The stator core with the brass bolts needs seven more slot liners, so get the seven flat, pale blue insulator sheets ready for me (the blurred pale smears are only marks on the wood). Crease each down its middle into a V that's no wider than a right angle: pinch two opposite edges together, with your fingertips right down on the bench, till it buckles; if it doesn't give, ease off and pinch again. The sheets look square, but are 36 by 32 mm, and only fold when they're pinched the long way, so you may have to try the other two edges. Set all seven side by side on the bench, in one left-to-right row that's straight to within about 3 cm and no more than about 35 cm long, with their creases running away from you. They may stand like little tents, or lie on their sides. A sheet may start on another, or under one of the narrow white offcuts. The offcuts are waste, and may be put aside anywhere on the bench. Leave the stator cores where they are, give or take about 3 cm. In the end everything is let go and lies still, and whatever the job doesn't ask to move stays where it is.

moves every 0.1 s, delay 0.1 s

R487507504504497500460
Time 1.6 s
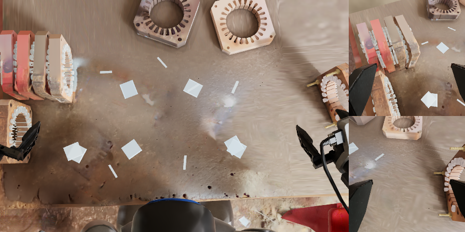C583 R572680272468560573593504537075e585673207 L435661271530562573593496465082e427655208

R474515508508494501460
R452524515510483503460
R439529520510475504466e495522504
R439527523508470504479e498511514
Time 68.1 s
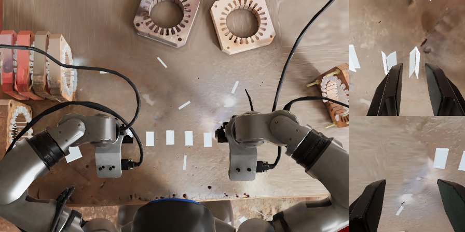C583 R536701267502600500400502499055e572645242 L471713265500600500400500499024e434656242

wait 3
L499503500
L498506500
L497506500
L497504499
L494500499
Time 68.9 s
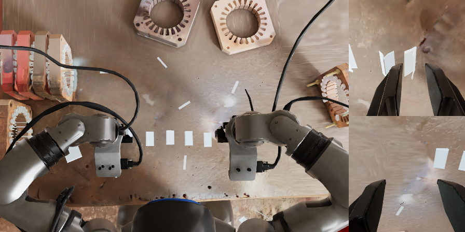C583 R536701267502600500400502499055e572645242 L470714265499600500400499499024e434656241

L491498499
L488496499499501501504
L488495498
L492498498
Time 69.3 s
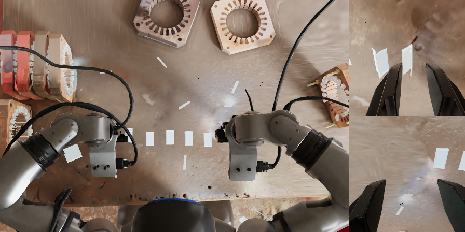C583 R536701267502600500400502499055e572645242 L467712265500600501400500498027e433656239

L497500498
L499501499
L500501498
L500501498
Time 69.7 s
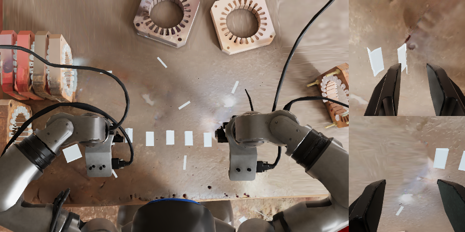C583 R536701267502600500400502499055e572645242 L466712265500600500400500499027e432656239

L500502498
L500501499
hold
hold
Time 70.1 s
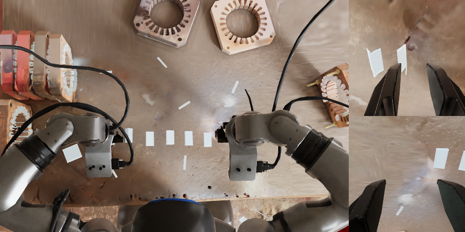C583 R536701267502600500400502499055e572645242 L466712265500600500400500499027e432656239

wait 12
L501502500
L503503500
L504505500
L505506500
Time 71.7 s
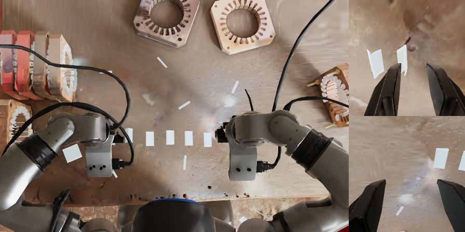C583 R536701267502600500400502499055e572645242 L467712265499600500400499499027e433656239

L504506499
L502505499
L500504500
L499502500
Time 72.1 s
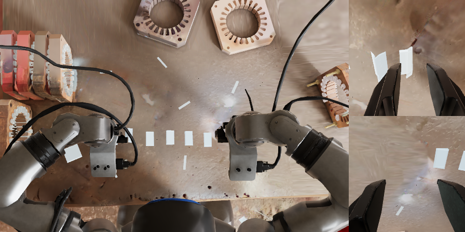C583 R536701267502600500400502499055e572645242 L468714265499600500400499499027e433657240

L499502500
hold
hold
hold
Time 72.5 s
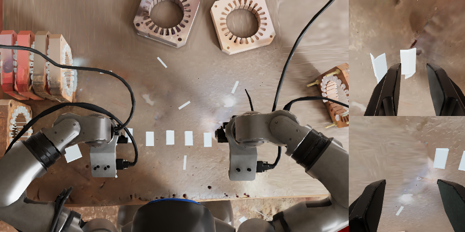C583 R536701267502600500400502499055e572645242 L468714265499600499400499500027e433657240

hold
hold
hold
hold
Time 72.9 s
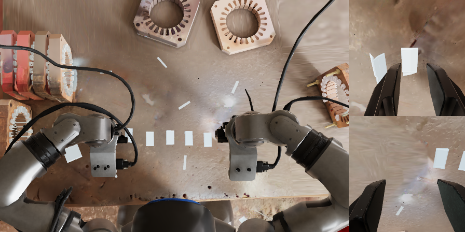C583 R536701267502600500400502499055e572645242 L468714265499600500400499500027e433657240

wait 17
L500489500
L500478500
L479475492500488499529
L458480484500477499529
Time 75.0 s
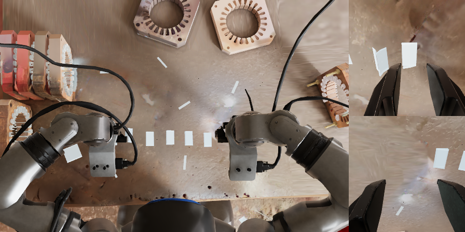C583 R536701267502600500400502499055e572645242 L466709265499600501400499494040e431656235

L445497479499471499516
L445512477498472500500
L464522486499482501500
L485525494500493501500
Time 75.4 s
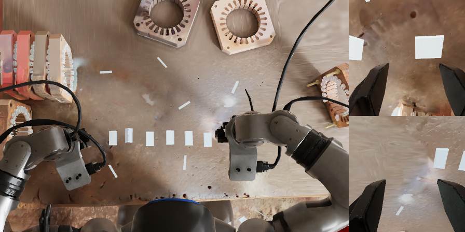C583 R536701267502600500400502499055e572645242 L446710258499600500409500459055e426658222

L499520499
L500514499
L500507500
L501504499
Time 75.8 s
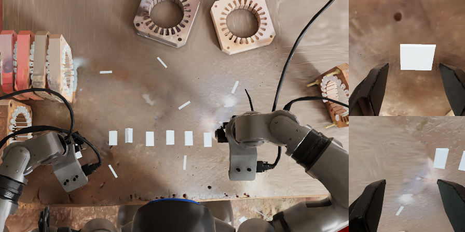C583 R536701267502600500400502499055e572645242 L446716258499600501409499459055e426659220

L501502499
L501502499
L501501499
L501501498
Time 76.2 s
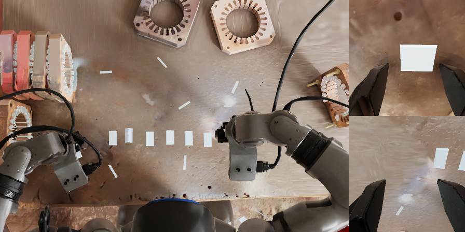C583 R536701267502600500400502499055e572645242 L446716258499600501409499459055e426659220

hold
hold
hold
hold
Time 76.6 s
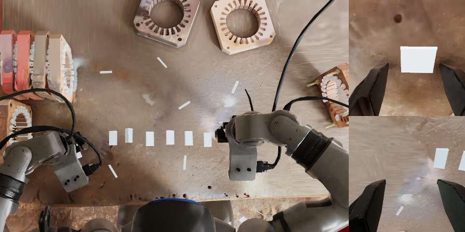C583 R536701267502600500400502499055e572645242 L446716258499600500409499459055e426659220

L500501497
L500503495499501500500
L501503495
L500500500500500500500
hold
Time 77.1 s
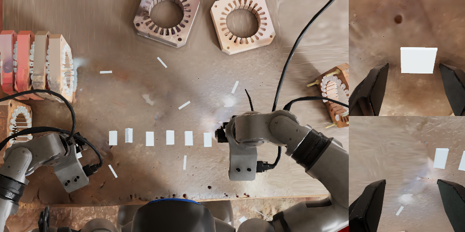C583 R536701267502600500400502499055e572645242 L446716258499600501409500459055e426659220

hold
hold
L500500499500500500460
L500500499500500500460
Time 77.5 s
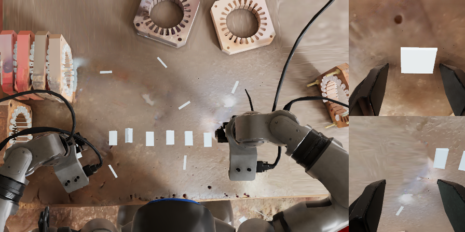C583 R536701267502600500400502499055e572645242 L446716257499600501409500459037e426659220

L500500500500500500470
L500500500500500500480
L500500500500500500480
L500500500500500500493
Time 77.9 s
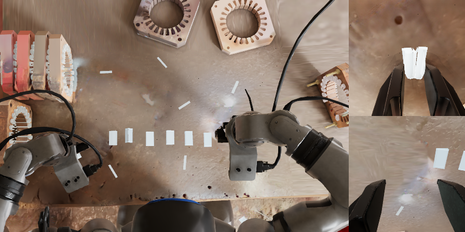C583 R536701267502600500400502499055e572645242 L446716257499600501409500459018e426659220

L500500500500500500494
L500500500500500500495
L500500500500500500495
L500500500500500500505
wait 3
L500486500500500501500
L500471500
L512469510500512500500
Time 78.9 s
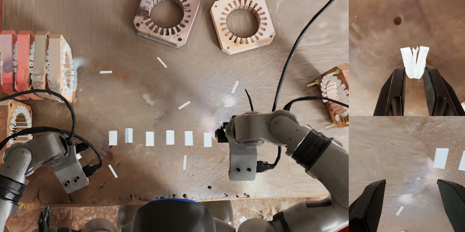C583 R536701267502600500400502499055e572645242 L446712257498600500409498459017e426658222

L523476518499524499500
L530494525499531499500
L530505526501531499500
L519516518502520499500
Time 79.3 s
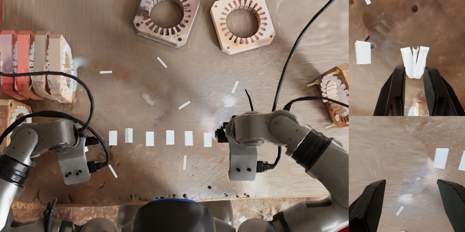C583 R536701267502600500400502499055e572645242 L456709264498600497400498492017e428657230

L506519510502508500500
L500515506
L501510506
L501504505503500499520
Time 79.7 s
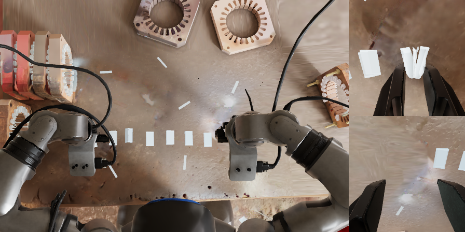C583 R536701267502600500400502499055e572645242 L457716265498600497400498499017e430658236

L500500504503500499520
L501499502502500499512
L501499502
L502499502
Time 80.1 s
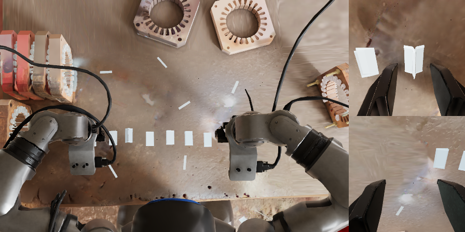C583 R536701267502600500400502499055e572645242 L457716266498600499400498499035e430658236

L501499502
L501499502
hold
hold
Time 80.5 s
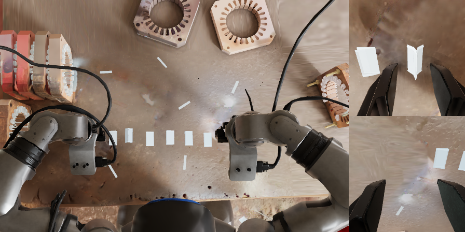C583 R536701267502600500400502499055e572645242 L457716266499600499400499499035e430658236

hold
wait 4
L500486500
L500472500
L496466500499499499521
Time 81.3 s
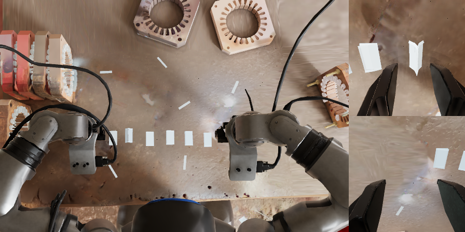C583 R536701267502600500400502499055e572645242 L458710267498600502400498500040e431656235

L490469501498499499521
L482466504497499499512
L477461506
L476466507
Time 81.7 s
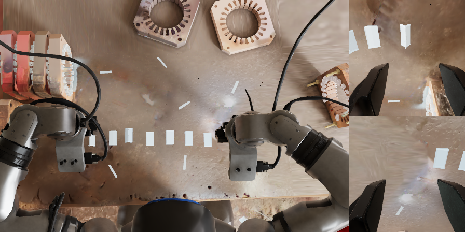C583 R536701267502600500400502499055e572645242 L452698269498600501400498498056e431653235

L478476506
L477488505
L476496504497499500500
L484500502
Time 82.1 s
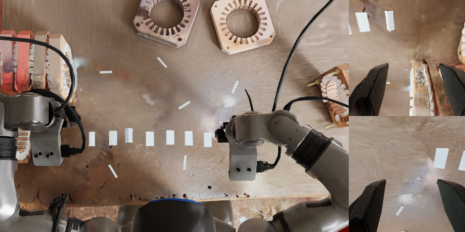C583 R536701267502600500400502499055e572645242 L444691272499600500400499499056e434648236

L492499501
L498500500
hold
hold
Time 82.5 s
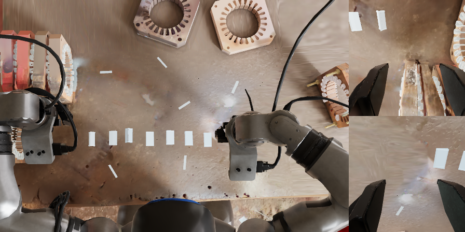C583 R536701267502600500400502499055e572645242 L443691272499600500400499498056e435648237

hold
hold
hold
hold
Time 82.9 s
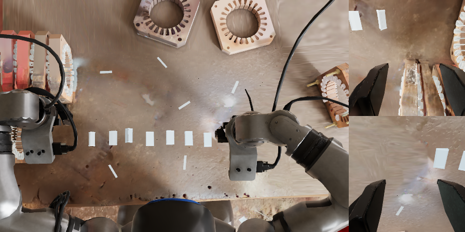C583 R536701267502600500400502499055e572645242 L443691272499600500400499498056e435648237

hold
hold
hold
hold
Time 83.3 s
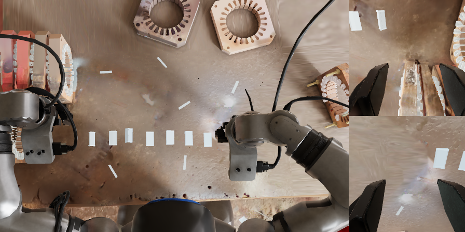C583 R536701267502600500400502499055e572645242 L443691272499600500400499498056e435648237

hold
hold
hold
hold
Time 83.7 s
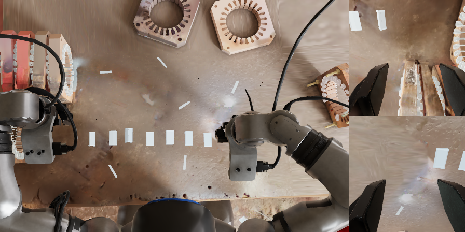C583 R536701267502600500400502499055e572645242 L443691272499600500400499498056e435648237

hold
hold
hold
hold
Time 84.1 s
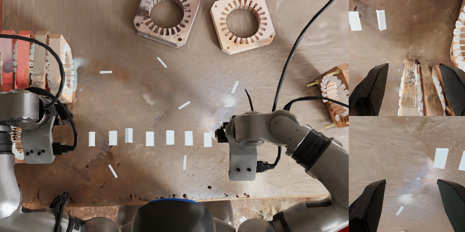C583 R536701267502600500400502499055e572645242 L443691272499600500400499498056e435648237

done
